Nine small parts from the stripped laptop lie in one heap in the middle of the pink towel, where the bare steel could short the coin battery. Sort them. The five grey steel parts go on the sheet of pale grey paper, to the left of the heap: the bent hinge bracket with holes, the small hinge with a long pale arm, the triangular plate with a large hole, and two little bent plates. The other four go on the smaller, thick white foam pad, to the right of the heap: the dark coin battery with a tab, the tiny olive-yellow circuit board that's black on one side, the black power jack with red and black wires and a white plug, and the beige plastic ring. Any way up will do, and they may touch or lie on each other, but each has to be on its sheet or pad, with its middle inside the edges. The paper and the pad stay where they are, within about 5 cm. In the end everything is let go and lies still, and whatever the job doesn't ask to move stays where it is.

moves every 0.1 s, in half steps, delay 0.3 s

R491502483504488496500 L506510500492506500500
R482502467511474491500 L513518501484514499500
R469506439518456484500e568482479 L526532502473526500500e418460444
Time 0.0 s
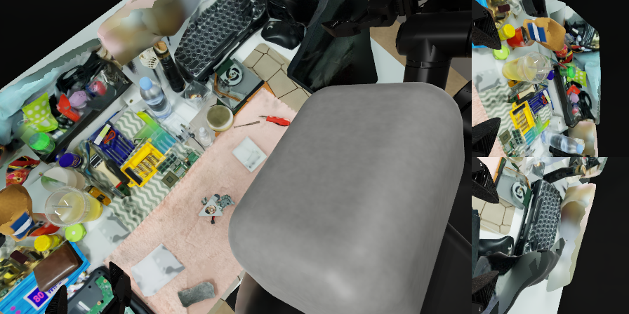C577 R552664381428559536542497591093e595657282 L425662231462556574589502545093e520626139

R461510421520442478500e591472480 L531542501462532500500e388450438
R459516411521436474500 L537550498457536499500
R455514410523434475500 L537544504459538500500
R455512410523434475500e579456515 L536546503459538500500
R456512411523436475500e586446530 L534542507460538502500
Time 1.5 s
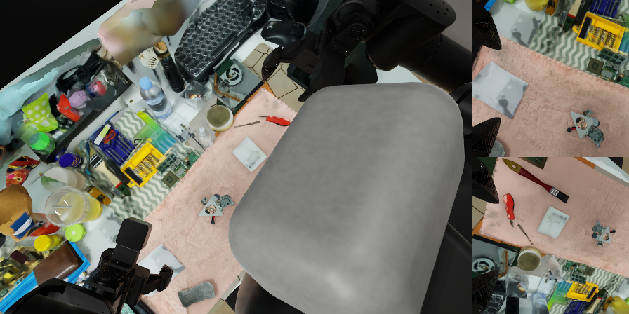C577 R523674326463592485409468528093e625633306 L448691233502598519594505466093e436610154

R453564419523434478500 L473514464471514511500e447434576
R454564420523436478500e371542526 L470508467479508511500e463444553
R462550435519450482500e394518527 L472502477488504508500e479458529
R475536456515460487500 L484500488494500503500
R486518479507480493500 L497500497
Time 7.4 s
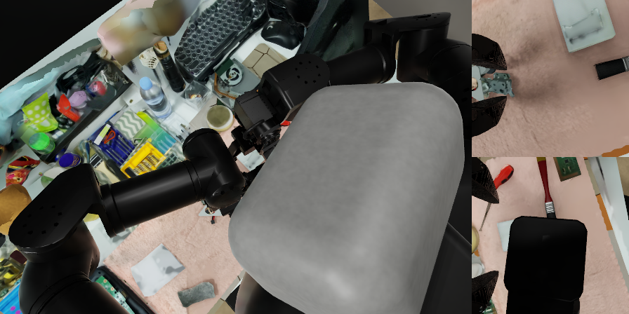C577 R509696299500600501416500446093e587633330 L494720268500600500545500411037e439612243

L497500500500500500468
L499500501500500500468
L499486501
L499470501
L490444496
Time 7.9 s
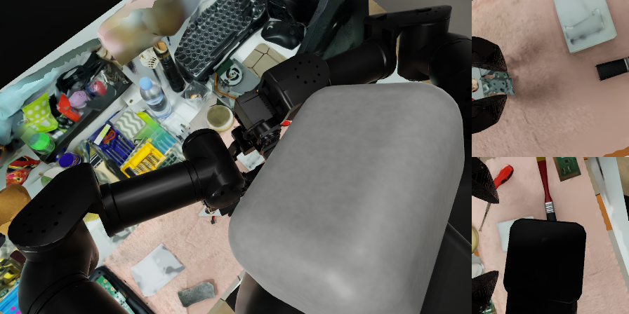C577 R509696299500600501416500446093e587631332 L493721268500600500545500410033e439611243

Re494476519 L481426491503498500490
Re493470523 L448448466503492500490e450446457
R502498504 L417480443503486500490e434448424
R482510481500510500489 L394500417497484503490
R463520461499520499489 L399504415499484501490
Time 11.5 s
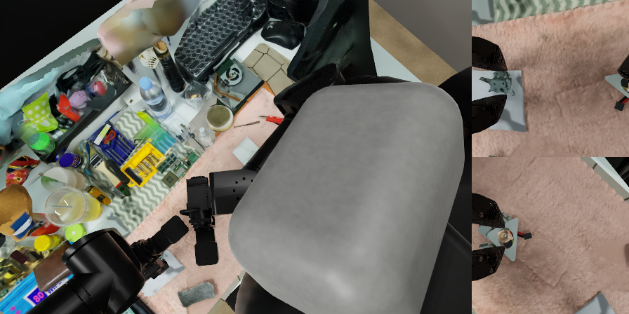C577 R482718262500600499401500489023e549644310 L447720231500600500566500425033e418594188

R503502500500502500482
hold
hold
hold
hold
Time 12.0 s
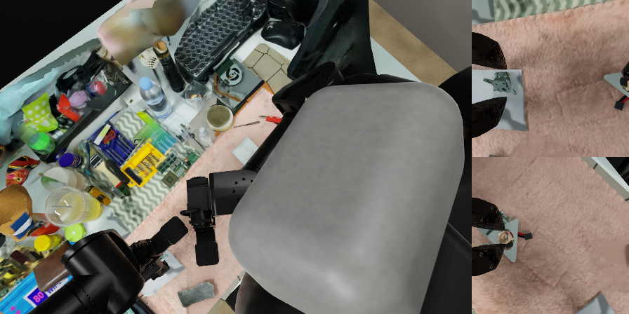C577 R482718262500600500401500488019e548643311 L447720231500600500566500425040e418594188

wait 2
R501486501
R501468501
R505440515500496500490 L501480499
R510422528500494503490 L501458499
R527446571500490503490e532448581 L532446518500488500500
R546480601500484503490e567440596 L564444537500476500500
R558498626503482503490 L596466567503472500495
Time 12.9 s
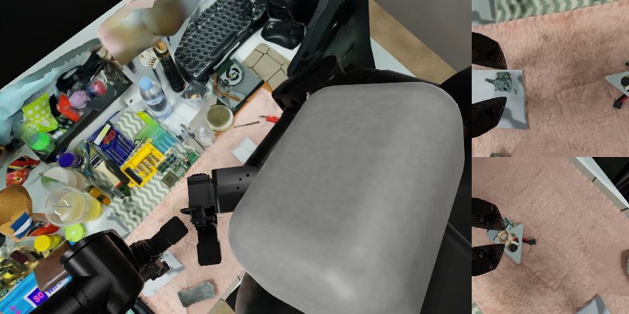C577 R485711264502600500401502487019e550640315 L447717231500600500566500425040e418594188

R561498620501482501490 L608490577506466500495
R558496621501484501490 L621504578503462500493e526584602
R554496622500484503490 L627506578501460499495e534580602
R543496599500486503490 L603506562500468497495
R530494579503492503490 L574506541499476499500
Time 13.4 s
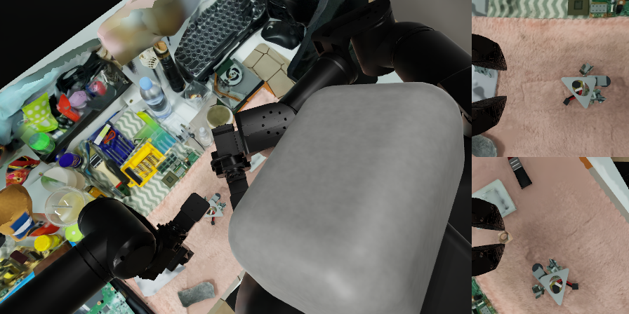C577 R499708289501600500404501471019e567628334 L466709241499600500582501443036e420602199

R512494541 L535504518500488500500
R499496516 L514502502
R492496500
R493494499
R493494499
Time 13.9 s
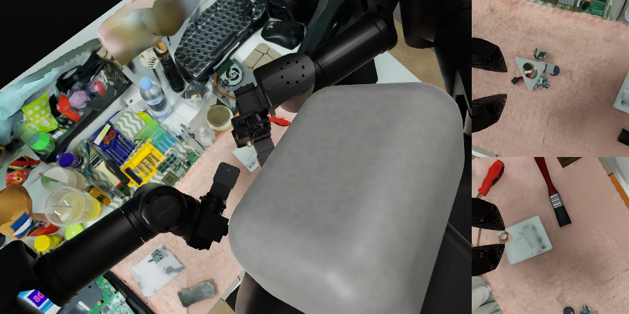C577 R508709308501600500407501463019e583618341 L484710252500600501592500462031e425613215

R493496499
R494496500
R497498500
hold
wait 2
R497522500 L508508515499508501500
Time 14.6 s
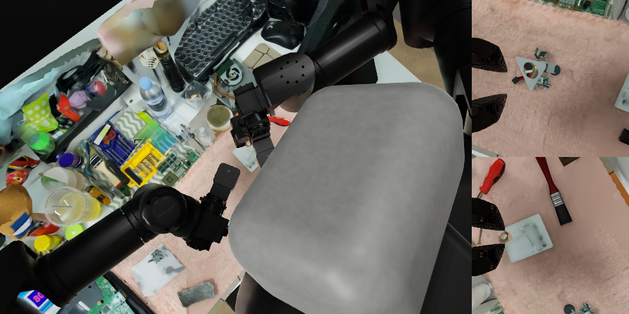C577 R507708307500600500407500463019e582618341 L484710252500600501592500461031e426613215

R496546499 L514518529499514501500
R501550499 L520522537500518500500
R506540497 L517522537500518500500
R504522498 L512526522499512499500
R506510497 L505532510
R504504498 L500528500
R504504498 L501522499
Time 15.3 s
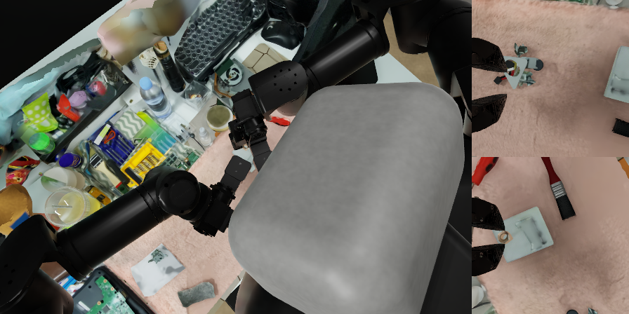C577 R506716308499600500407499463019e580620340 L488714258500600500587500451031e429615224

R504504498 L503514500
R504504498 L503508500
R503502500500498497514 L503504500500500500469
R500502500499498499507 L500502500500500500469
R500500500500500500505 L500502500500500500477
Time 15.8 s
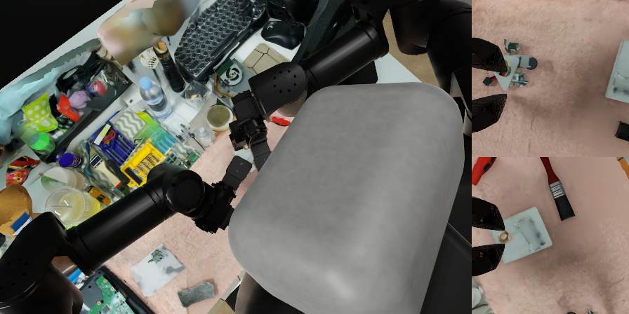C577 R506716307500600500407500463019e580621340 L488719259500600500587500450031e431618225

L500502500500500500477
L501500501500500500477
L499500501
L500502500
L500500500
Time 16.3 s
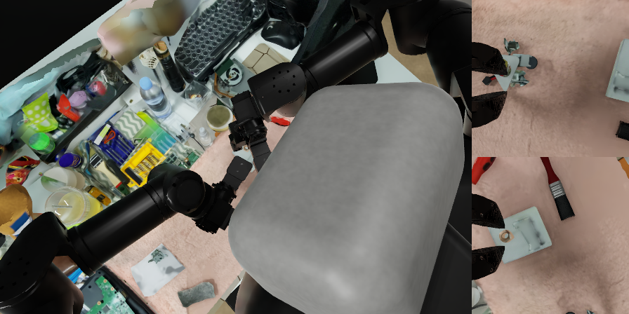C577 R506717307500600500407500463025e580621340 L488720259500600500587500450023e431618225

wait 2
L500486500
L500472500
R500482500 L493444496501496501490
R500462500 L484424491501494501490
R473458467 L457446458503470500490
R449464431500498503500 L432478429504448501490
R436480395499492501500 L419498399500438500490e468492316
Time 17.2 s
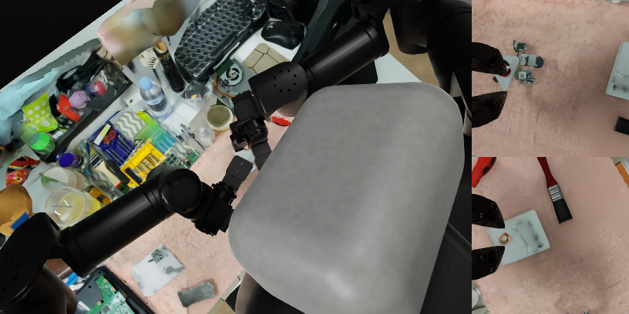C577 R507715307501600500407501462025e579621340 L488713257500600498587499452023e429615221

R434494388499492501500 L425502396499440499490e488484315
R435502384499494501495e410554447 L422502399500438500490
R438504387499494501495e411548437 L422502402500440500490
R437502385499494501494 L438500419500452500490
R436502390 L455498440500464500490
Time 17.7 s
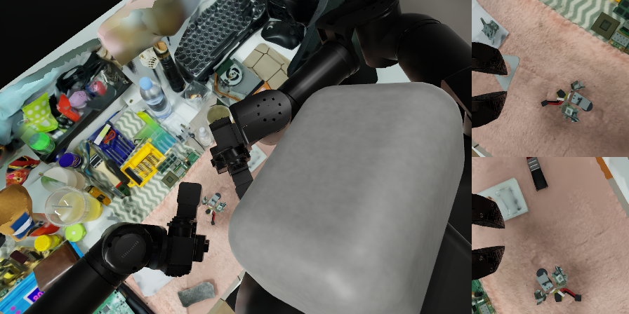C577 R495709288501600501408501460025e564627334 L471709238500600500600500495023e422609189

R451502412500496500500 L480496471500482500490
R465502435 L491498492
R480502471 L500498503
R492500488 L500498503
L500496503
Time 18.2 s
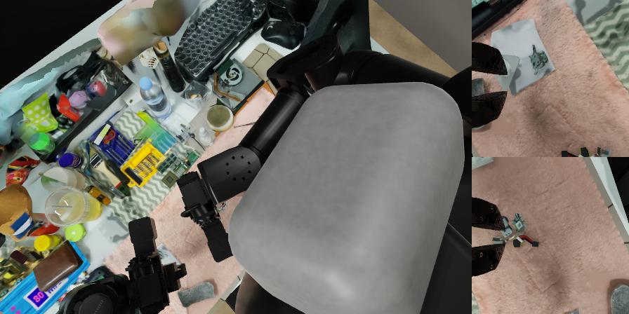C577 R481710263500600500410500456019e545635320 L459709223500600499597500526023e426601165

L500496503
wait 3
R506510484 L500516500
R514518470 L500532500
R522522461499502499500 L504546498
R521520462 L507552495
R512530475 L505540494
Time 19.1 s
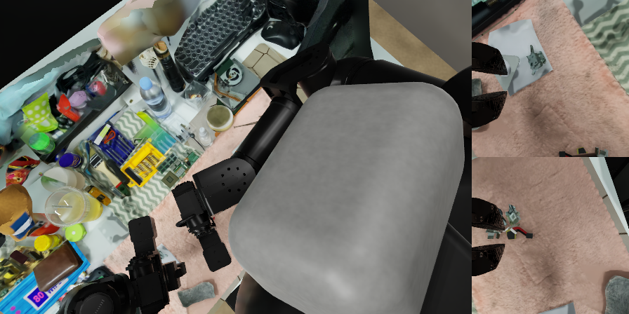C577 R480711259500600501410500457019e542636316 L459711224499600500596501526023e426601165

R504540490 L505526494
R501534501 L503512497
R500524500 L503506497
R499514499 L503504497
R500506497 L503504497
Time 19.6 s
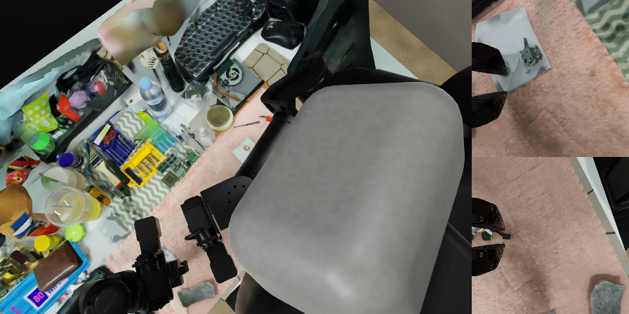C577 R483718253500600500409500458019e543640312 L459719223499600500596500526023e426605168

R500502497500500500481 L503502497500502500514
R501502499500500500481 L501502499500502500508
R501502499500500500488 L503500500500500500507
R501502499500500500493
R503502500500500500493
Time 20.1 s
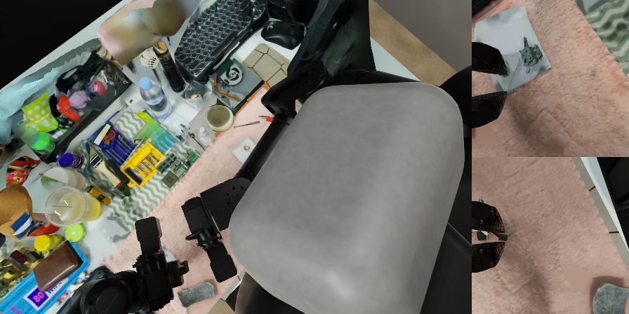C577 R483720253500600500409500458010e543640311 L459720223499600500597501526026e426605168

R503502500500500500493
hold
R501486499
R501468499
R505438513499496501493 L500484500
R507418531500492503493 L500468500
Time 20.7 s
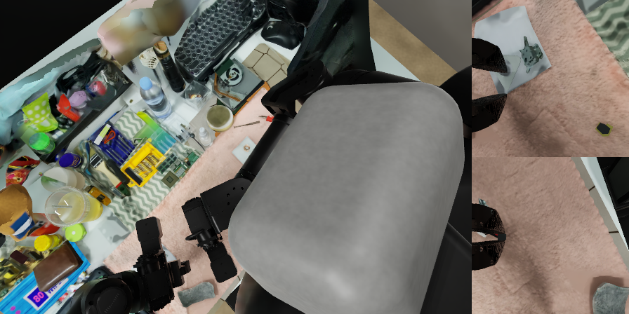C577 R483720253500600500409500458008e543640312 L459720223499600500597501526030e426605168

R527444574500478503493e529446584 L504446517503510500500
R547478603500466503493e560436604 L507434536506518500500
R560498630503466503493 L525456574511540499500
R559498622501464501493 L537484602514560499500
R559500625501464501493 L549498615515568498500e488554611
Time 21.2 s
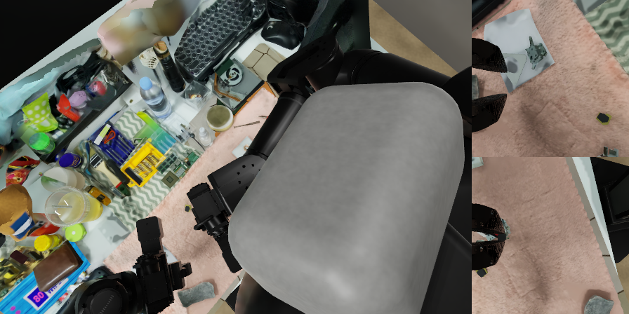C577 R489709261501600499415500447008e547633322 L462713224501600499598499522030e425604169

R557498625501464501493 L545498614515566498500e499552610
R547498603503472500493 L552500612515564495495
R532498581504480501493e549468520 L550500611515564498495
R513498542501490501493e529490507 L535498589511550499500
R499496518 L526496567508536500500
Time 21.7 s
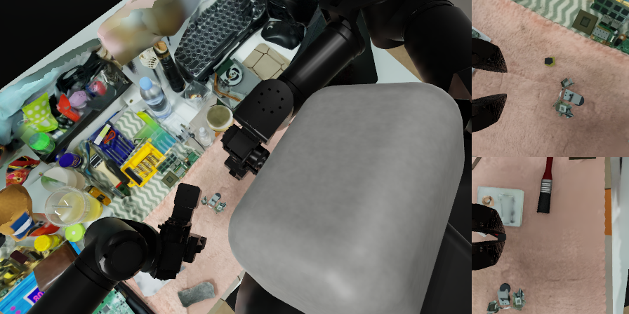C577 R506710290501600499438500422008e567617341 L472710247505599509595497469030e423612190

R493496502 L509496535504516501500
R494496500 L501498511
R494496500 L494500500
R494496500 L494500500
R496498502 L494500500
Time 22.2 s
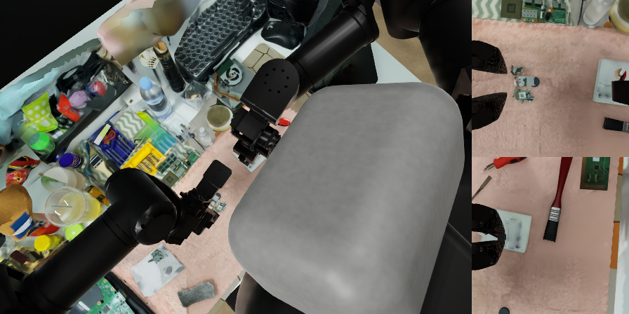C577 R509710298501600500443500418008e572614343 L480710263511598514580500440026e424615207

L496500502
L496500502
L496500502
hold
hold
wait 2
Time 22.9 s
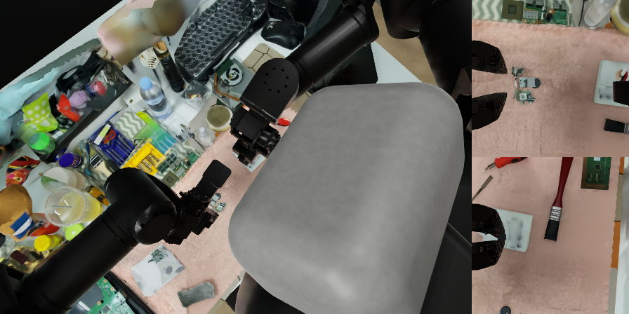C577 R509710298500600500443500418008e572614343 L480710263510599514580500441026e425615208

R497520500 L508508512
R494542497 L517516526
R501544496 L525520531
R507534495 L528522528
R504518498 L519528518
R506508497 L509534505
R504504496 L507532495e503502503
R504504496 L508524494e502500504
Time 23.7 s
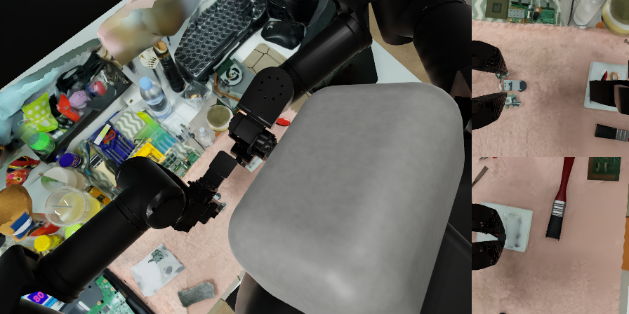C577 R507717298500600500443500418008e571616342 L483714269510599514580501441026e427618214

R504502498 L504514498
R504502498 L501506501
R504502498500500500514 L504502501501500499473
R501502499500500500507 L504502501501500499473
R501500499500500500505 L504500498500500500481
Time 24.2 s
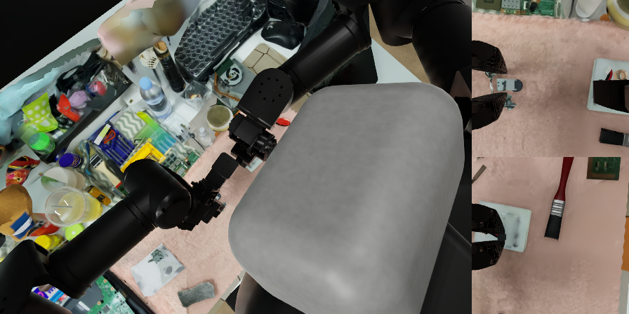C577 R507717298500600500443500418008e570617342 L483719269510599514581500441026e428619215

L504500498500500500483
L504500498500500500483
L501500499500500500483
L500486500
L501474501
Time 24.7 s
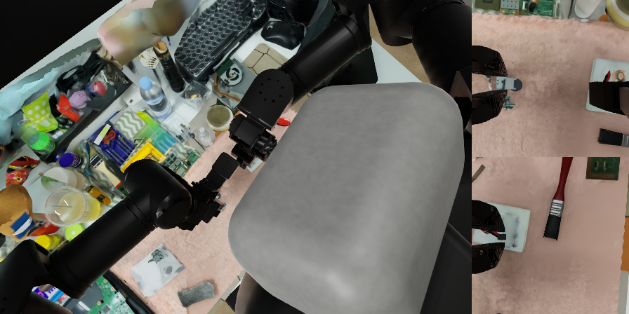C577 R508717297500600500443500418015e570617342 L483719269510599514581501441018e428619215

L493446499
L484424494
L455444464
L431476437
R500484500 L418496409
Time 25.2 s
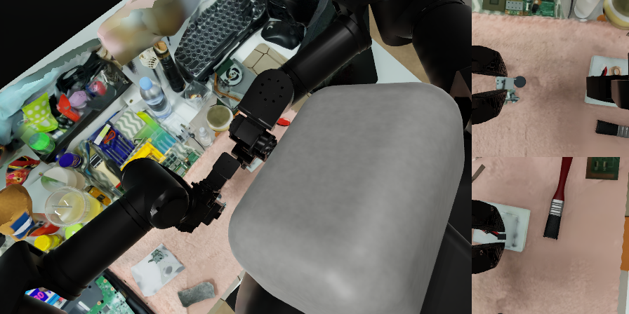C577 R508717297500600500443500418015e570617342 L484713267510599513580499441018e427616213

R500468500 L421500406
R470456483501502501504 L422500404
R442454466501504501500 L423500403
R418472441500504503510e431530472 L423502400
R407492436500506503508e419542458 L423502400
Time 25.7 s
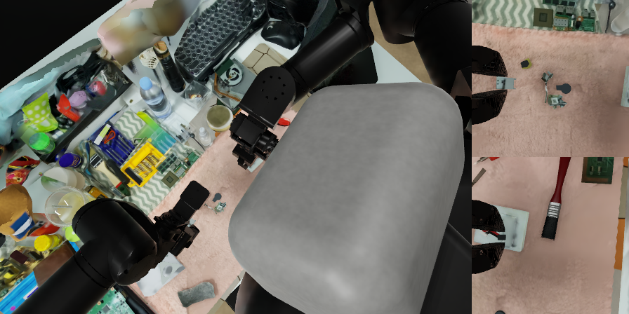C577 R508714297501600500442501418015e569616341 L467708250510598514580501440018e422606189

R403502428499506501513 L426504400
R405502429499506501509 L426504400
R424500447499506501509 L441504419
R446500461500504500505 L453504438
R472500483 L477502471
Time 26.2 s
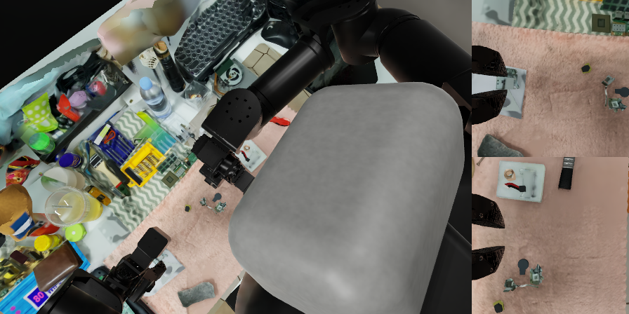C577 R488710282500600501439501421028e553622334 L448709227510598515579501439018e429594157

R490498493 L491502486
hold
hold
hold
hold
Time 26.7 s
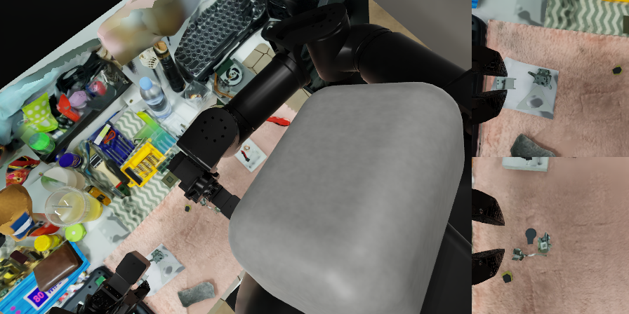C577 R479710275500600501437500422034e543625328 L440709218510599514581501441018e437591146

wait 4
R512508490500504500500 L501526499
R526518480499506499500 L503552497
R537524471499506499500 L505554494
R537524471499506499500 L505542494
R526534478 L503522497
R512544490 L501508499
R504538498
R503526497
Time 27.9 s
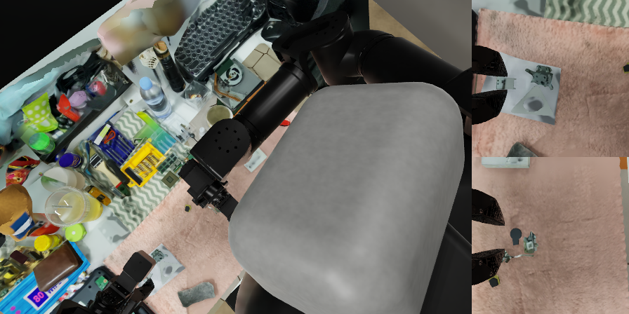C577 R484714272500600500432500426034e546628327 L440718217509599514581501441018e433593150

R501514496
R501508496e507512493
R501504496499498501466e508510494 L500500500500500497514
R503504494499500501466 L500500500501500499508
R504504498500500500472 L499500499500500500506
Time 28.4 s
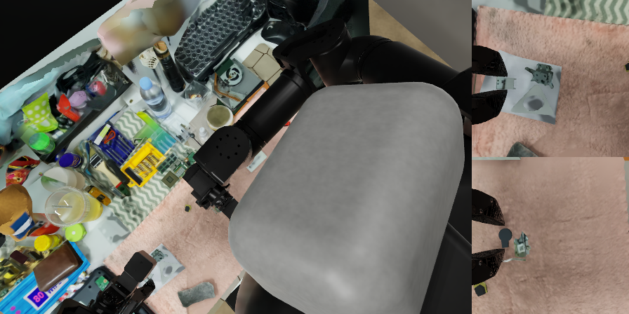C577 R485721271500600500432500426034e547631325 L441719217510599514581500441018e433593151

R504504498500500500472
R504504498500500500472
R504504498
R504504498
R504492498
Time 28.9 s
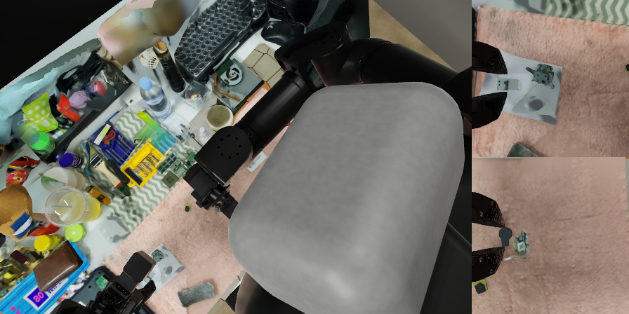C577 R485721271499600500433499426028e548631325 L440719217510598514581500441025e433593151

R504478498
R504448501 L500480500
R502424507 L500460500
R529442537500482503490 L515448525499480501500
R554470566499464501490 L533448547496462502500
R572494587501460499490 L541468568499462501500
R541498553503478500490 L534484561497466503500
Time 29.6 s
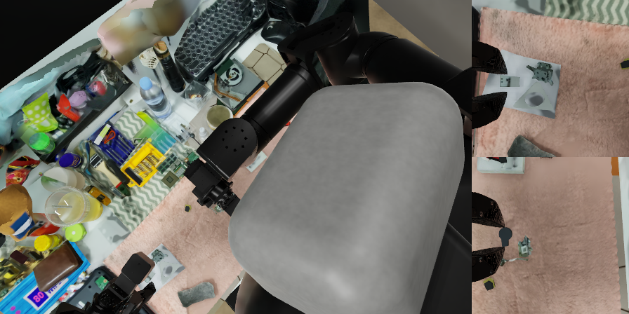C577 R488711272500600500435500424028e550629328 L442715216511599513583499444025e434592150

R545502555501476501490 L535496556496462502500
R531500531499480501490 L531498550496466502500
R546502559503478500490e546480521 L542502558494456500500
R530500530501482501490e530490511 L534502542494464500500e488538549
R543502553501480501490 L549504556493456499500e494552557
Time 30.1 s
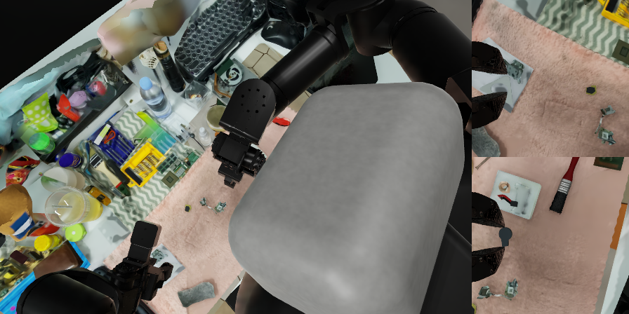C577 R501709287500600499457499410028e561619339 L453709229506599512597497476025e425596165

R543500545499474501490 L567504572490434499500
R544502556501480499490 L585506588489428498500
R518500525500490500490 L586506584489428498500
R505500510 L589504584491428498500e530590579
L576504565493442496500e531576564
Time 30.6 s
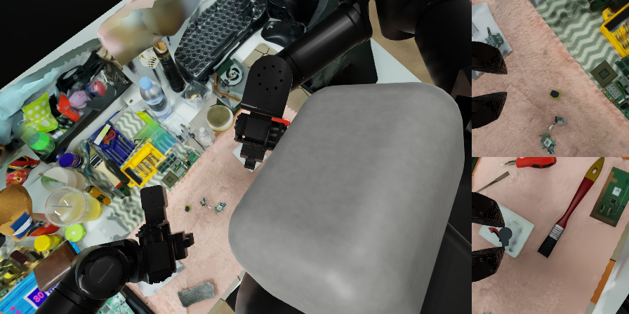C577 R512710298500600500476500403028e570614343 L465709245501600507597497525025e423607181

L562502548493458496500
L529502524496478499500
L515500508
hold
hold
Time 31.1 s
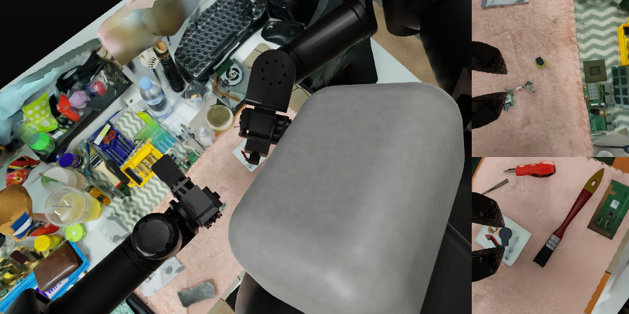C577 R513710301500600500478500402028e572612344 L482710261500600500572500569025e428623197

hold
R499520499 L493504505500520500500
R497540497 L486510512500538500500
R503542497 L473514524500558503500
R504534498 L470518527500572503500
R503518500 L470514524500562503500
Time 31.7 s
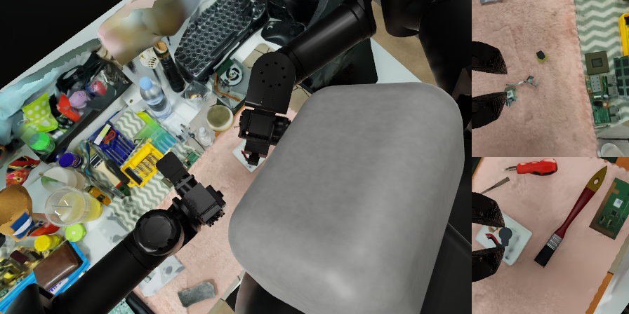C577 R512712301499600500479500402028e572613343 L482710262501600500578499563025e428623200

R503508500 L471512520500548503500
L484522512499526501500
L492532506499508501500
L499530499
L501524493
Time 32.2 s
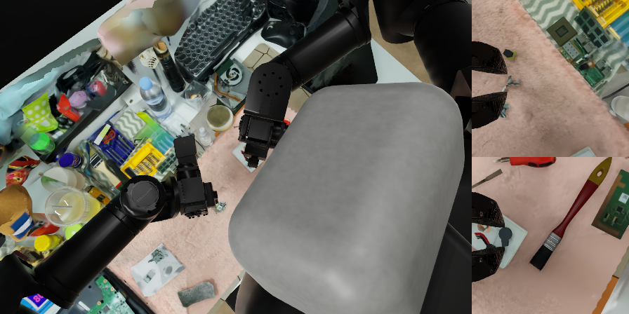C577 R513718300500600500479500402028e571616342 L477714267501600500598499519025e426618211

L501516496
L501510496
R500500500500500500514 L503504497500500500475
R500500500500500500507 L501502496500500500475
R500500500500500500506 L500502497500502500482
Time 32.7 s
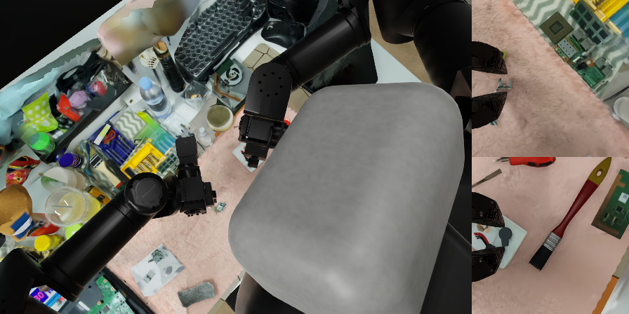C577 R513718300500600500478500402028e571616342 L476719268500600500599500517025e428619213

L500502497499500501488
L498504496499500501488
L498504496499500501488
L498488496
L498474496
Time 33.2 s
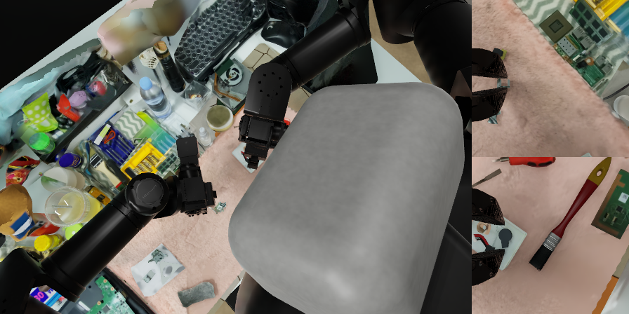C577 R513718300500600500478500402035e571616342 L477719268500600501599500517013e428619213

R500480500 L488446489500496500490
R500462500 L478424483500492500490
R465452482502500504500 L447448451501474501490
R432452462502500507500 L423482424503460500490
R404470439502500510500 L411502399500452500490
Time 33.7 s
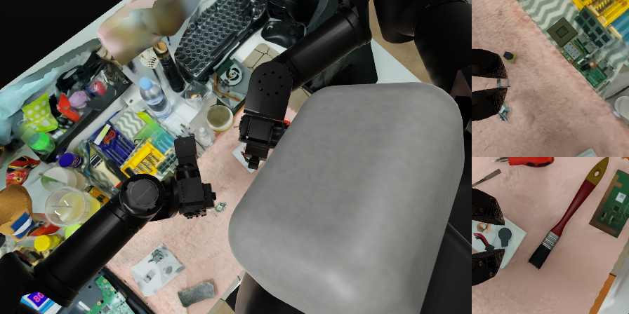C577 R513716300500600500478500402035e569616342 L476712265500600499598500518012e426616209

R394490438503500511500e420538462 L416504399500452500490
R394500433502500510500e417544451 L416504399499454501490
R394502430500502508500 L415504398497454500490e527460376
R392500431502502510495 L415504400499454499490e533454387
R392500434502502510495 L411504399499452501490
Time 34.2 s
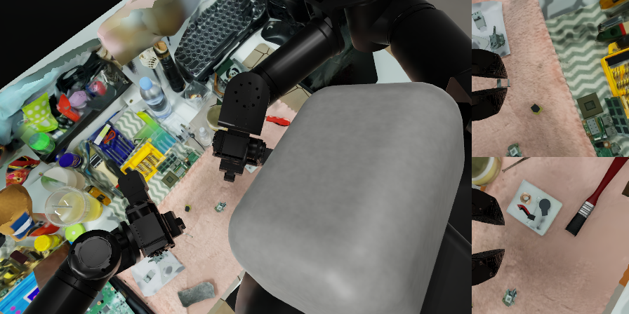C577 R494709288494600502478500402035e556618337 L457708246500600501586500552011e423607180

R394500433503502508494 L427504417499462501490
R392500434503502508500 L446502434499472501490
R416500447502502507500e442514433 L475500469500486500490
R439500463500502506500e462514446 L491502486
R471502481
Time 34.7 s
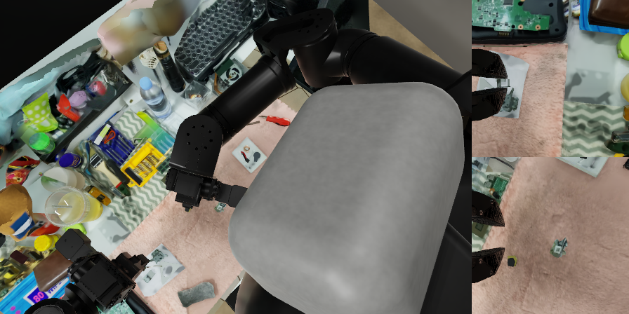C577 R467710271486599504476500403030e536623323 L438709224500600500562500579011e429596157

R488498492
hold
hold
hold
hold
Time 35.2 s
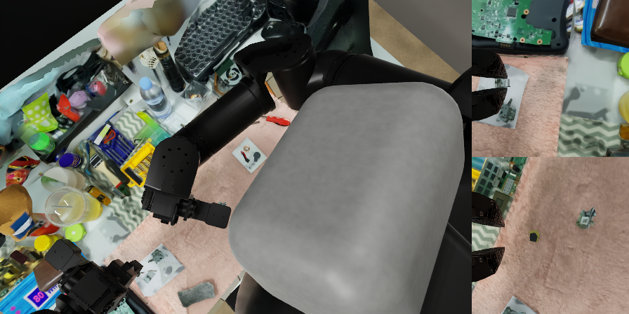C577 R457710264483598504475500403029e528625314 L436709221500600501558500581011e431594155

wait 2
R515508498500498500500 L501524499
R532516494500494500500 L503550497
R543522491501492499500 L504550496
R545522490501494499500 L504538496
R528532493 L499520499
R514544497 L497510494
R506538500 L497504494
